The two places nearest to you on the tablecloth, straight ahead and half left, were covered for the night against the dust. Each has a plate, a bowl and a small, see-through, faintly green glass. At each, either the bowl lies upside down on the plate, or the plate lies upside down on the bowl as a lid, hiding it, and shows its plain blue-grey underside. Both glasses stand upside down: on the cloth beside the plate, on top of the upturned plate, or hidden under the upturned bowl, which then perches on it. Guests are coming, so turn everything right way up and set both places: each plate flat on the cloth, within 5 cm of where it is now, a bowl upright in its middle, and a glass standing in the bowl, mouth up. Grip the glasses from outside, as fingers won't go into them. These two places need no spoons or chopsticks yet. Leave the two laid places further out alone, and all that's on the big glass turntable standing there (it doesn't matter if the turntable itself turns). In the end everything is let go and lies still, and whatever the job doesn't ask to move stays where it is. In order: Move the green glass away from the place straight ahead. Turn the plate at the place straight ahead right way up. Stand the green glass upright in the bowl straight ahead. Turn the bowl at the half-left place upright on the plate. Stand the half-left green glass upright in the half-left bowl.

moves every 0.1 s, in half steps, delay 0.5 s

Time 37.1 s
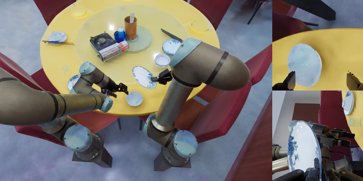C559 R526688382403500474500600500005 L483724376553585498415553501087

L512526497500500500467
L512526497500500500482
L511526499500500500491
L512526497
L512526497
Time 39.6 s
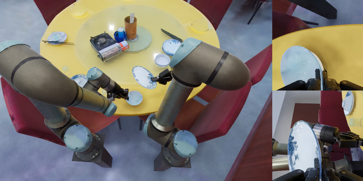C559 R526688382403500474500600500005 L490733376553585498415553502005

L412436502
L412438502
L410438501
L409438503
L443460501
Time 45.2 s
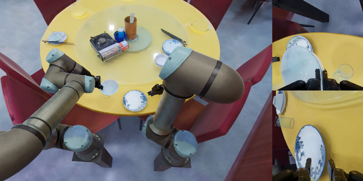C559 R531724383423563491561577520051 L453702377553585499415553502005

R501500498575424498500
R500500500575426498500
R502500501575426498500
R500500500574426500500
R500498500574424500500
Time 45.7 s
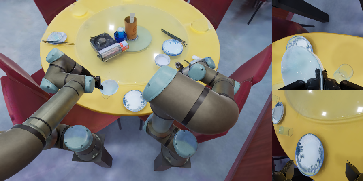C559 R540711386429571501565564541087 L453702377553585499415553502005

R500498500575424498500
R502500501547452499500
R502500501521480499500
hold
hold
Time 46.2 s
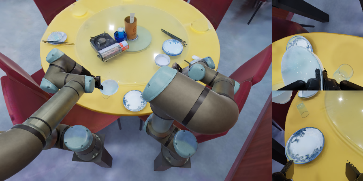C559 R540711386429570501522521595087 L453702377553585499415553502005

hold
hold
L503504502
L518516509
L538532517
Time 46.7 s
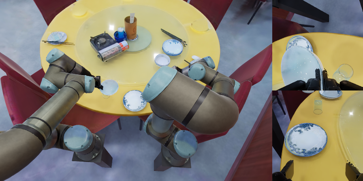C559 R540711386429571501502500600087 L453702377553585499415553502005

L560546521500500503495
L576556519
L590562515502500501495
L598564505
L598562495502500497495
L594556484501500496495
L583548476499500494495
L571536474499500494495
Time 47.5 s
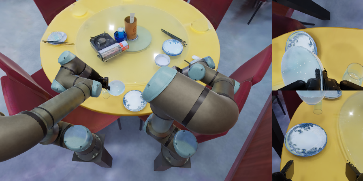C559 R540711386429571501502500600087 L466712381552585499415552502005

L554526476
L532516485
L513508493
L501502498
hold
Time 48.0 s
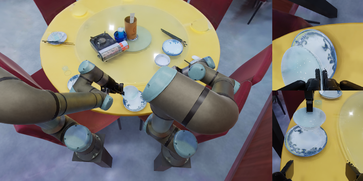C559 R540711386429571501502500600087 L487724377555583500417555502005

hold
hold
L501508498
L502516497
L504524498
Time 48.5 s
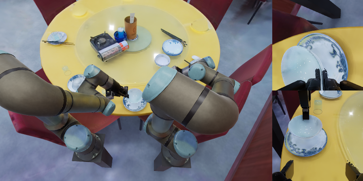C559 R540711386429571501502500600087 L491726375556583500417556503005

L504524498
L501524498
L501524498
L500520500
L500516500
L500510500
L500506500
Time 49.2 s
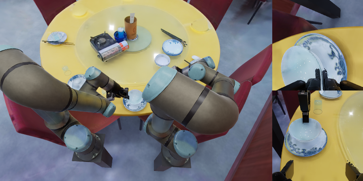C559 R540711386429571501502500600087 L491731375556583500417556503005

L500504500
hold
L500502500500500500516
L500500500500500500517
L500500500500500500516
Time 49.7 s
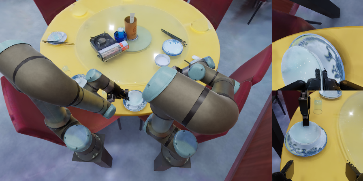C559 R540711386429571501502500600087 L491734375556583500417556503005

L500500500500500500507
L477468500
L456434501
L448402502500500487540
L458400502500500477540
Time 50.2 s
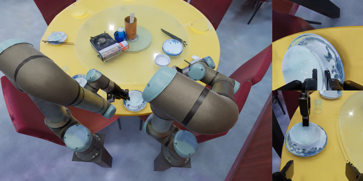C559 R540711386429571501502500600087 L491734375556583500417556503022

L462402500499500469540
L463400502498502470540
L476436502529534479540
L490470503563566491527
L500500500588588498514
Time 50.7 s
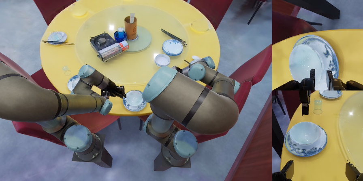C559 R540711386429571501502500600087 L483721375561579499421561502034

L500500500587586499500
L502498501587586499500
L502498501587586499500
L500498503588588498500
L500498503586588497500
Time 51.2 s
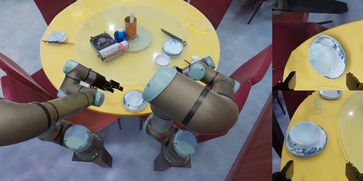C559 R540711386429571501502500600087 L478708375571571498437564545087

L502498501555556498500
L500500500523522500500
hold
hold
hold
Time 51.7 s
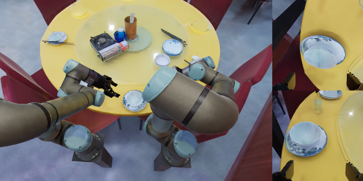C559 R540711386429571501502500600087 L478708375571571498497505600087

hold
L493502505
L474512517500502503500
L446524534
L419534546500500503500
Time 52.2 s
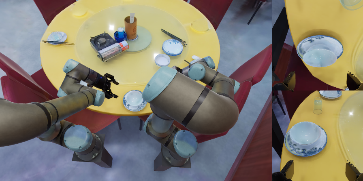C559 R540711386429571501502500600087 L478708375571571499502500600087

L397542547500500503500
L386544542
L384542534498500499500
L393536523499500494500
L412528515
L443518508
L476508504
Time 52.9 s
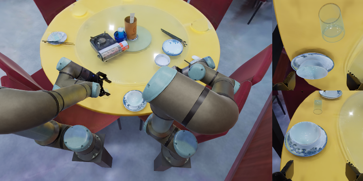C559 R540711386429571501502500600087 L460716384569573498502500600087

L494502501
hold
hold
hold
L506508502500498500492
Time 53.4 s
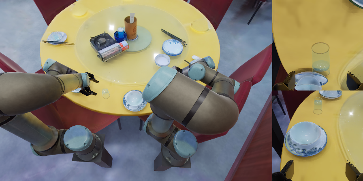C559 R540711386429571501502500600087 L443722387570571498502500600087

L515516504500498500492
L522522502498500499493
L523522500
L521522499
L523522500
L523522500
L523522500
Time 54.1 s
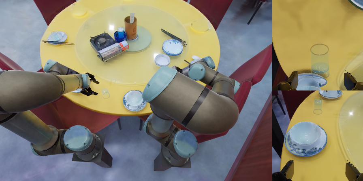C559 R540711386429571501502500600087 L445724388570571499502500600079

L521522499
L521522499
L517518498
L512514497
L507508498
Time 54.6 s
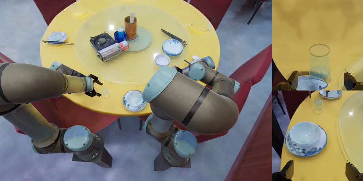C559 R540711386429571501502500600087 L449728388571571498502500600080

L507506498
L504502498500500500460
L504502498500500500460
L501500498500500500460
L500500500500500500460
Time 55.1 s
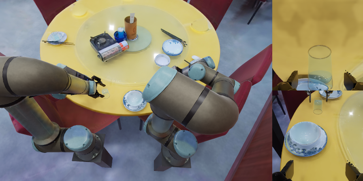C559 R540711386429571501502500600087 L453732388571571498502500600080

L501502498500500500460
L501502498500500500460
L501492498500500500460
L500482497500500500461
L534458489
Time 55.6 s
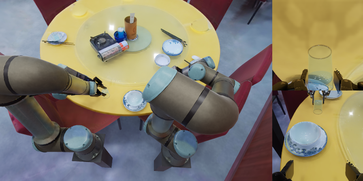C559 R540711386429571501502500600087 L453732388571571498502500600040

L567444479
L595434470
L593436469
L593436469
L593436466
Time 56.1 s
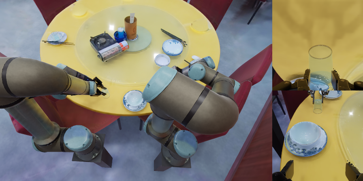C559 R540711386429571501502500600087 L454729387571571499502500600039

L594434467
L594434467
L559458480467468500490
L525484491436436501490
L498502499412412502490
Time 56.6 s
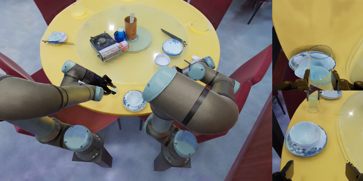C559 R540711386429571501502500600087 L475715380571571499502500600039

L501500498412412502490
L501500498412412502490
L500500500413412501490
L500500500413414501490
L498502499413414501490
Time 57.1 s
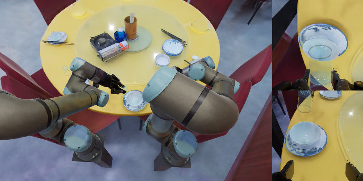C559 R540711386429571501502500600087 L487706376571571499472530591039

L501502498412414502490
L501500498412412502490
L500500500412412502490
L500500500413412501490
L500500500413414501490
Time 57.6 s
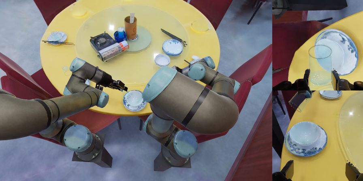C559 R540711386429571501502500600087 L487706376571571498430570516039

L500500500413414501490
L500500500412414502490
L500500500412412502490
L500500500445444502490
L501500498477476500490
